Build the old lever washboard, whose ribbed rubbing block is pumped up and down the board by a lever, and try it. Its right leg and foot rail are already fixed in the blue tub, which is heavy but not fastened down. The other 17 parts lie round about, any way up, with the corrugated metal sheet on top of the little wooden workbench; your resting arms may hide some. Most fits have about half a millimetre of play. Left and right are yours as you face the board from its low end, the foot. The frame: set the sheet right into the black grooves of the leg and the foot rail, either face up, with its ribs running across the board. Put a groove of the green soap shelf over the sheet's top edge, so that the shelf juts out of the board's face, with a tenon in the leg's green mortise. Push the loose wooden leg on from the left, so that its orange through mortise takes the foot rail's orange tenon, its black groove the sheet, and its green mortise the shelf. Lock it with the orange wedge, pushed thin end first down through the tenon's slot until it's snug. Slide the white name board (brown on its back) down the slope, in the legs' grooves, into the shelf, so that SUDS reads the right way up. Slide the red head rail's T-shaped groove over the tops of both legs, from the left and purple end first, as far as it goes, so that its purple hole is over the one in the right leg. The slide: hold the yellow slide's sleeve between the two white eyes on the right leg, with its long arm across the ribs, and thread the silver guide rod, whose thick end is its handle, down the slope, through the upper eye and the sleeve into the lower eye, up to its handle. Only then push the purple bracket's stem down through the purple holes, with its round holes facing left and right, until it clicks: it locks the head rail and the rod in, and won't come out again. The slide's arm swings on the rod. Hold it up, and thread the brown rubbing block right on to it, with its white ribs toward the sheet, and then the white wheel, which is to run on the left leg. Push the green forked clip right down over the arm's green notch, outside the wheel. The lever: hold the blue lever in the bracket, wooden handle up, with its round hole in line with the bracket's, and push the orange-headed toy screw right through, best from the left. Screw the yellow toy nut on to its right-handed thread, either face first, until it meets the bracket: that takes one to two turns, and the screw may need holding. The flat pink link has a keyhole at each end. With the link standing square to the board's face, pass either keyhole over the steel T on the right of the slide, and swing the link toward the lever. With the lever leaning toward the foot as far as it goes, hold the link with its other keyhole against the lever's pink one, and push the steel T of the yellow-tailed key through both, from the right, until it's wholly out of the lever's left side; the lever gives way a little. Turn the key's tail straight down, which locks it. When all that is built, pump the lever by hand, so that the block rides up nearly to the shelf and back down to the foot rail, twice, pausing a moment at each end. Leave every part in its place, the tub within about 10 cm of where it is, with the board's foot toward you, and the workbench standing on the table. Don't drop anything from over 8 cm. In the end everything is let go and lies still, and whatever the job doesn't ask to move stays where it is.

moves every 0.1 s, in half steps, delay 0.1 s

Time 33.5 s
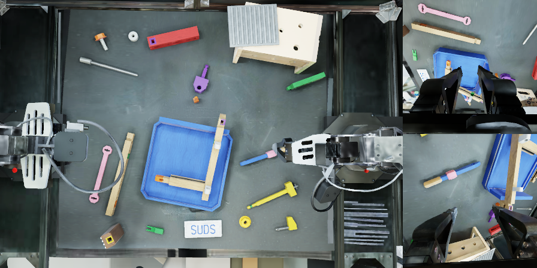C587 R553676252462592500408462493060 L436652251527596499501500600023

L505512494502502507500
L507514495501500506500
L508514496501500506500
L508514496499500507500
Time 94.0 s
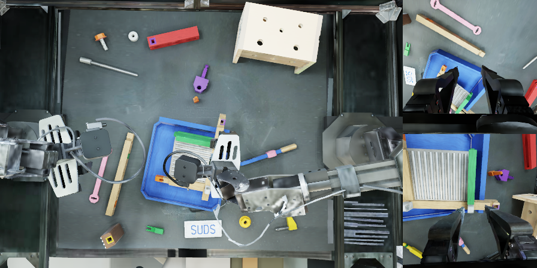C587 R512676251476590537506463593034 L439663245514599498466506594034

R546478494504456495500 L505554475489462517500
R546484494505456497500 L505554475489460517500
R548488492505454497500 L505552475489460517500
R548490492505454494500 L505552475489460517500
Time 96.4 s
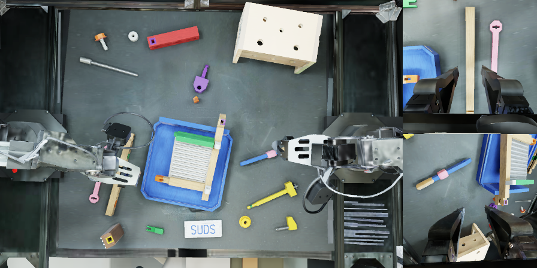C587 R550673253459591502409459499034 L444695229492597475403498525034

R524524496498486493500
R521524496498490493500
R514520496498496493500
R509518495497498495500
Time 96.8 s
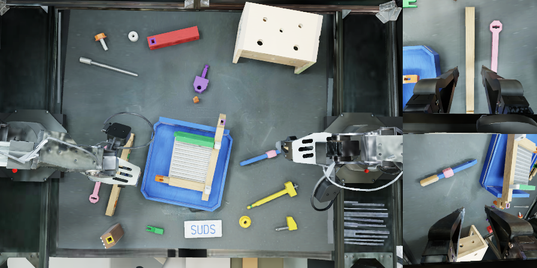C587 R552674253460592500409460493034 L444695229492597475403498525034

R509518495
R509518495
R507516495
R505512497
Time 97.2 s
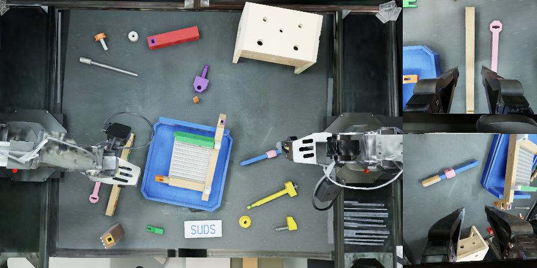C587 R553675253461592499408461493034 L444695229492597475403498525034

R503510497
R501506498
hold
hold
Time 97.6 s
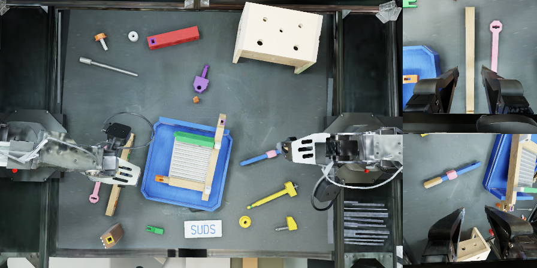C587 R553676252462593499408462493034 L444695229492597475403498525034

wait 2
L497522495
L496538492
L496546489
L496540486
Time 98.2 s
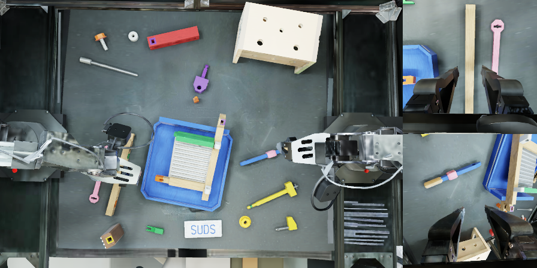C587 R553676252462593499408462493034 L444699229492597475403498523034

L496526489
L496520489
L496520492
L496520492
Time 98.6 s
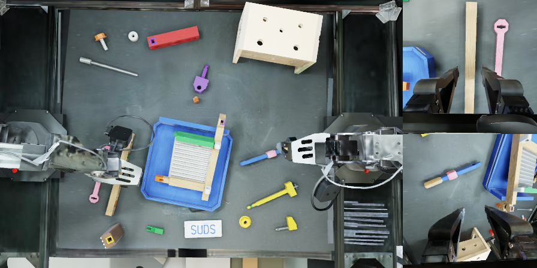C587 R553676252462593499408462493034 L444704228492597475403498523034

L496520492
L496518492
L494518492
L494516492
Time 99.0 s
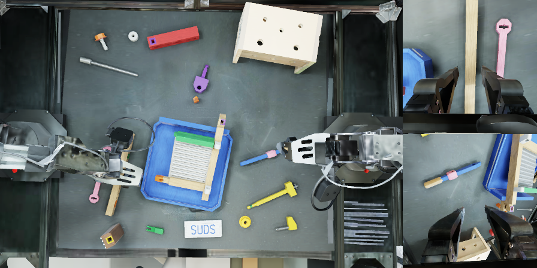C587 R553676252462593499408462493034 L443707227492597475403498523034

L495510493
L497506495
L497502495
L495502496
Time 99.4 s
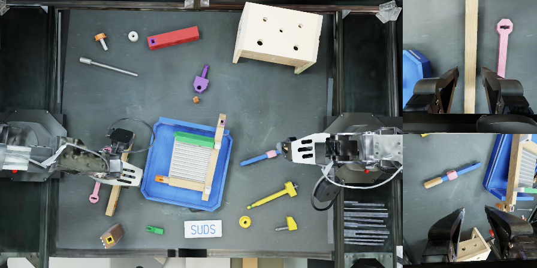C587 R553676252462593499408462493034 L443708227492597475403498523034

L498500496
hold
hold
hold
hold
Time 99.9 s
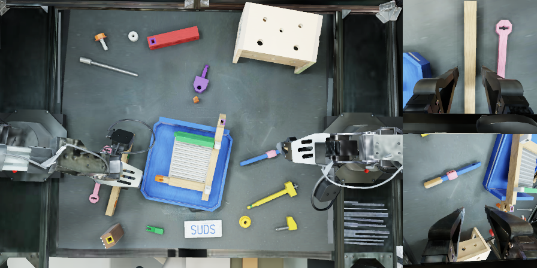C587 R553676252462593499408462493034 L443708226492597475403498525034

hold
L500500500500500500466
L500500500500500500466
L500500500500500500480
L500500500500500500484
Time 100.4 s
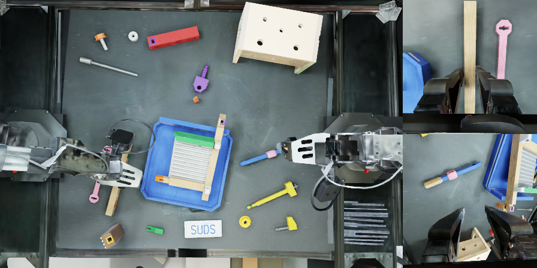C587 R553676252462593499408462493034 L443708226492597475403498525017

L500500500500500500484
L500500500500500500484
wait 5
L505468504
L511436506504500498490
L537408518514498493490
L562396528522496489490
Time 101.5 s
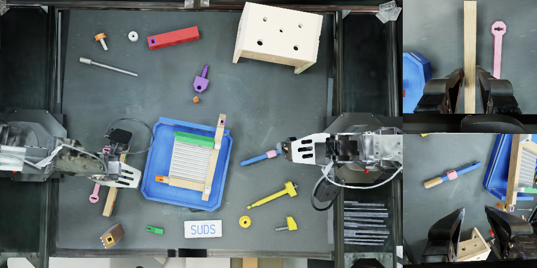C587 R553676252462593499408462493034 L444701228491597478403496525017

L575412535526496487490
L578430538527496486490
L573446537526496487490
L554464526519498492490
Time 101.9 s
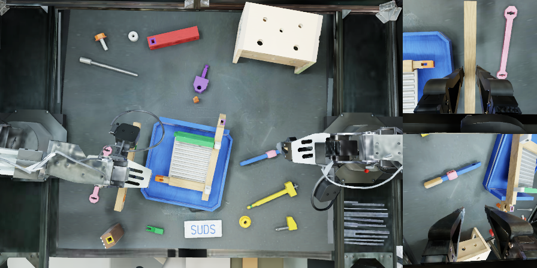C587 R553676252462593499408462493034 L455689234496600493403498523017

L549478522516498493490
L548486521515496491490
L546488520515496491490
L540488517512496492490
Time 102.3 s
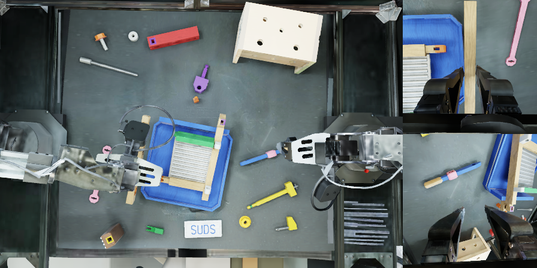C587 R553676252462593499408462493034 L461688237498600503402498521017

L535488513511498493490
L531490513508498494490
L528488510508498494490
L527488512508498494490
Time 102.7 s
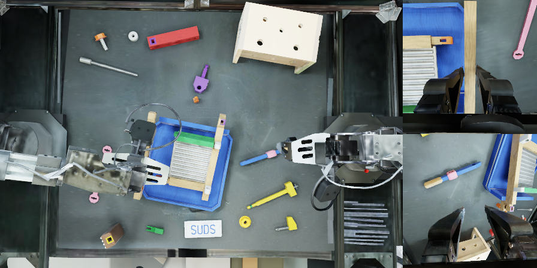C587 R553676252462593499408462493034 L465688239500600508402498521017

L528488510508498494490
L525488507505498494490
L521488506504498495490
L515488504
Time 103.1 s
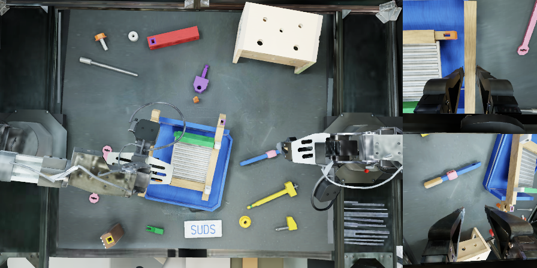C587 R553676252462593499408462493034 L467688241500599511402498521017

L513488503
L512488502499498494490
L512488502499498494490
L512488502499496494490
L510488500
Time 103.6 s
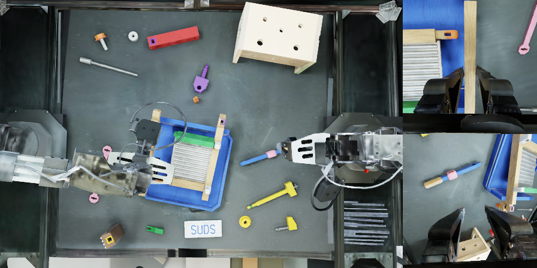C587 R553676252462593499408462493034 L468688241501599511402498521017

L506492502
L504494501
L502494501
L502494501
hold
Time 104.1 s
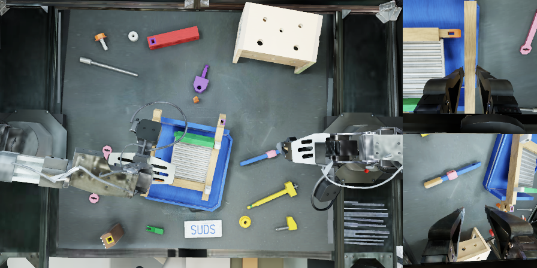C587 R553676252462593499408462493034 L469687241502599511402499520017

hold
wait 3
L502512507
L502524510502498501490
L501522508
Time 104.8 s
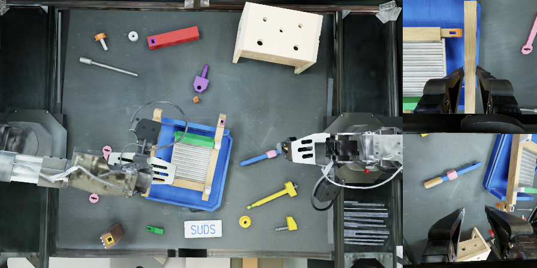C587 R553676252462593499408462493034 L470687241504599511402502520017

L495530509
L492536509502500507490
L491538511502500507490
L490532510502500507490
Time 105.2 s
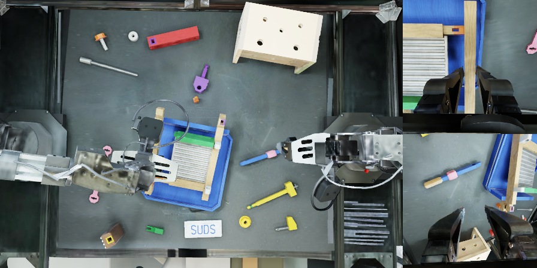C587 R553676252462593499408462493034 L471689242504599512402502519017

L491530508501500506490
L491532508501500506490
L491532508501500506490
L490534510502502507490
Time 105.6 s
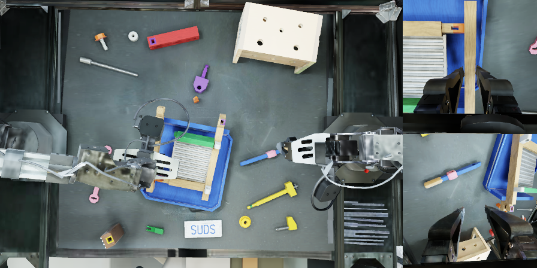C587 R553676252462593499408462493034 L471691243505599512402502518017

L489532507502500507490
L488528505502502507490
L487524503501502508490
L487522503499502507490
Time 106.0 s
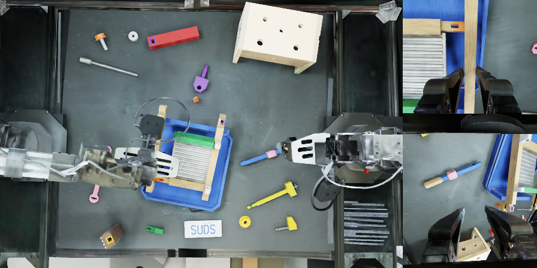C587 R553676252462593499408462493034 L471692244505599512402502518017

L487522503499502507490
L489520501501502508490
L487520503502502507490
L487522503502502507490
L489522501501502508490
L490512500501500506490
L494500498500500503490
L494492495503500503490
L494484492504500501490
L490484490510500500490
L487488487513502500490
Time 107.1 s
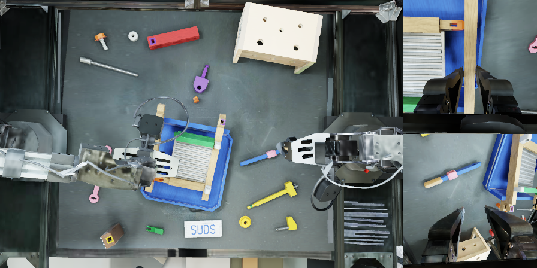C587 R553676252462593499408462493034 L470690244504599515401501516017

L486492486515502504490
L488496490512502504490
L492498494507502504490
L497500497
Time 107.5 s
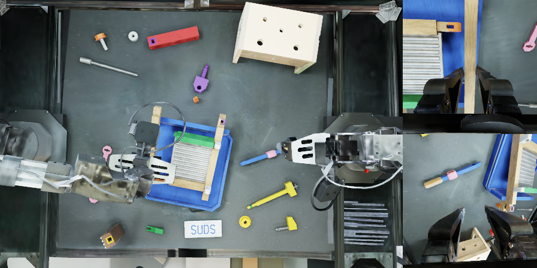C587 R553676252462593499408462493034 L469689243503598521401499517017

L497502497
L498504496
L498504496
L498504496
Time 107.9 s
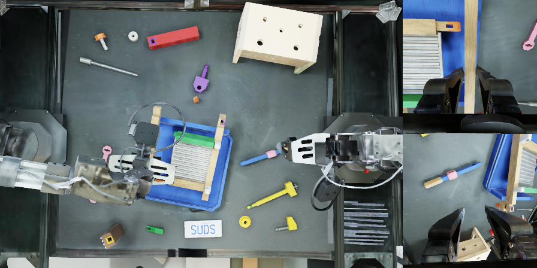C587 R553676252462593499408462493034 L469689242503598522401499517017

L498504499
L498504499
L498504499
L498504499
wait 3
L502510504
L502516507
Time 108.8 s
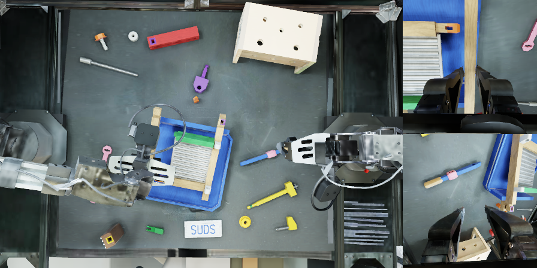C587 R553676252462593499408462493034 L469689242502598522402498517017

L501520508
L497516510
L496518512
L494518513
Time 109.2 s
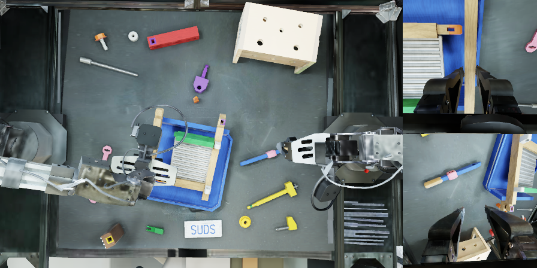C587 R553676252462593499408462493034 L470691242503598522402499518017

L496522515
L496522515
L496516515
L494510511
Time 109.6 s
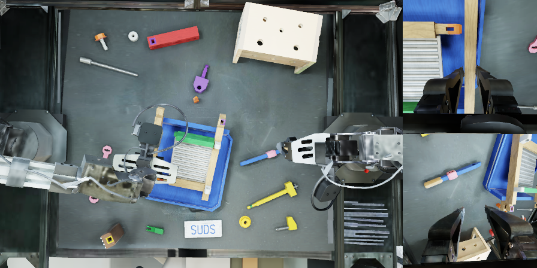C587 R553676252462593499408462493034 L470694243503598522402499518017

L492508509
L492506509
L494506508
L494506508
L495504506
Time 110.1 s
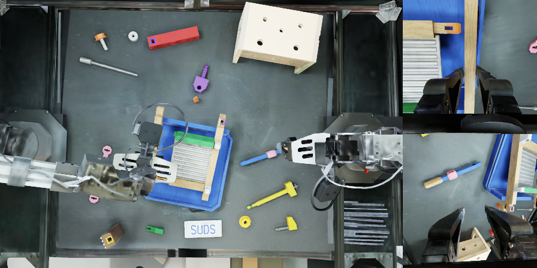C587 R553676252462593499408462493034 L469694244502598522402499518017

L497502503
hold
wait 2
L506502499
L513502500
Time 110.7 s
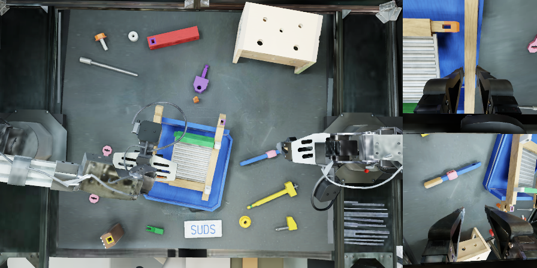C587 R553676252462593499408462493034 L469695244502598522402498517017

L510502500
L500500500
L500500500500500500490
hold
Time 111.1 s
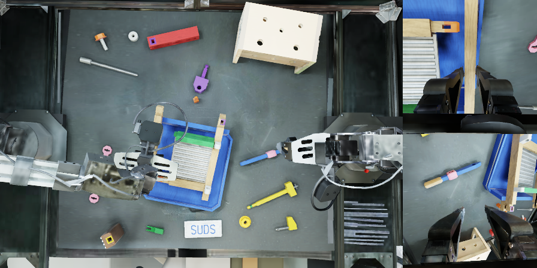C587 R553676252462593499408462493034 L469695244501598522402497517017

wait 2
L503500500
L506500499
L510498498
L513500497
L513498497
L515498497
L518498497
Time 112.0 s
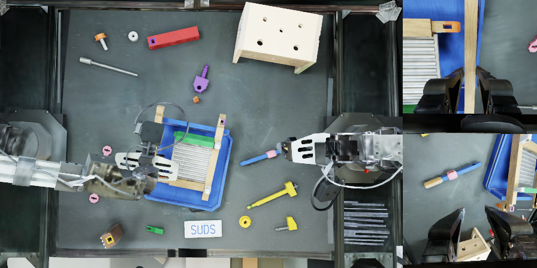C587 R553676252462593499408462493034 L470695244500597522402496517017

L522498495
L522498495
L525496495
L524496496
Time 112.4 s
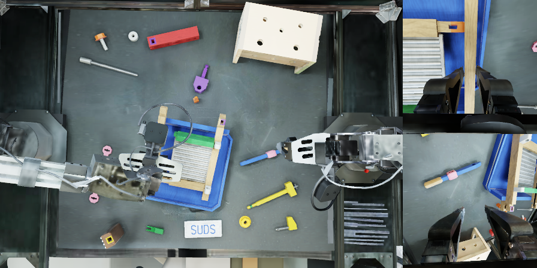C587 R553676252462593499408462493034 L472695244500597523402496517017

L524496496
L526496493
L526498493
L523498493
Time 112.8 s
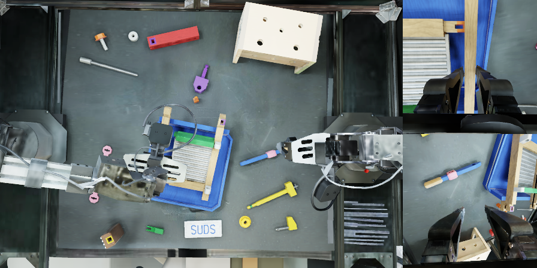C587 R553676252462593499408462493034 L475695243500597523402496518017

L525496495
L522496495
L523496493
L523496493
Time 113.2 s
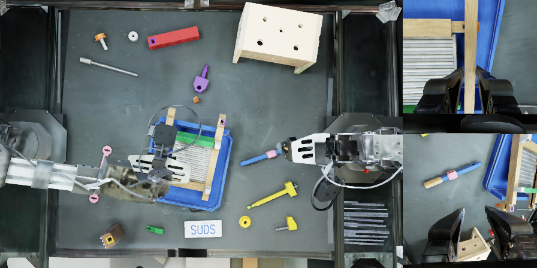C587 R553676252462593499408462493034 L477695243500597523402496518017

L523496493
L523496493
L523496493500500497490
L522496495
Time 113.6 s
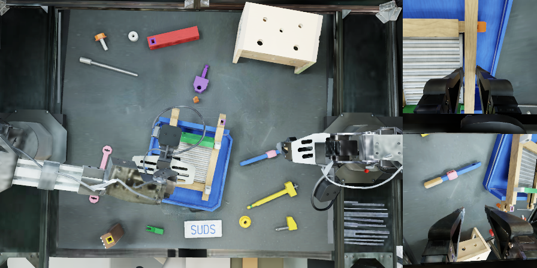C587 R553676252462593499408462493034 L480695242500597523402496517017

L517498495
L513496497
L511498496
L511496496
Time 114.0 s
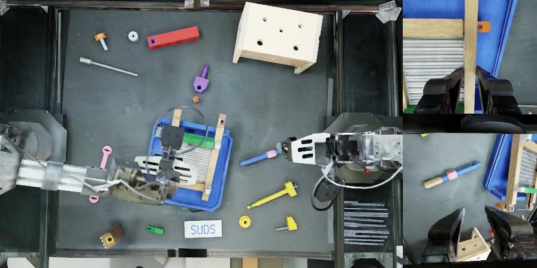C587 R553676252462593499408462493034 L481695242500597523402496517017

L510496498
L510496498
L510496498
L510496498
L511496496
L514494496
L514494496
L512494495
L512494495
L511496496
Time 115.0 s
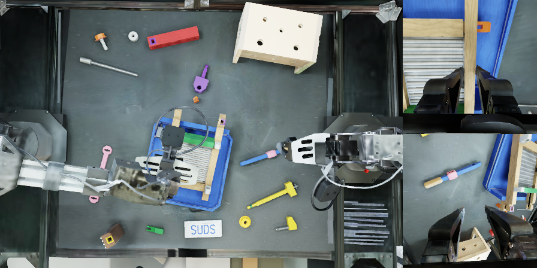C587 R553676252462593499408462493034 L481695242500597523402496517017

L512494495
L512494495
L512494495
L512494495
L507496498
L501496498500500500490
hold
L500498500500500500514
L501496498500500497509
L501496498500500497506
hold
L501494498
